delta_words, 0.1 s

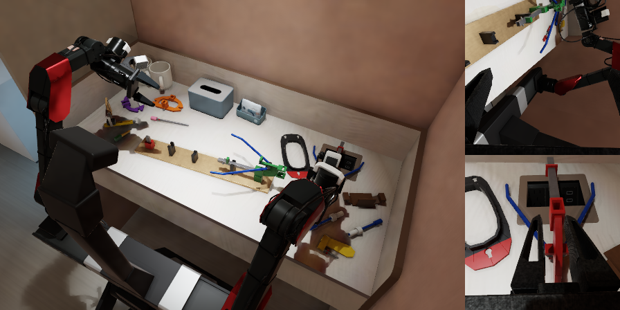R 299 756 625, 43 30 85, 90 -1 -44, 18. L -239 613 797, 86 44 -27, 35 -88 -34, 101. Camera 854, 0 74 67, 100 0 0

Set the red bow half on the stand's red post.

R right 7 down 7 away 4 tipaway 0 open 1 L right 7 down 1 near 1 tipnear 2 cw 2 tipright 2
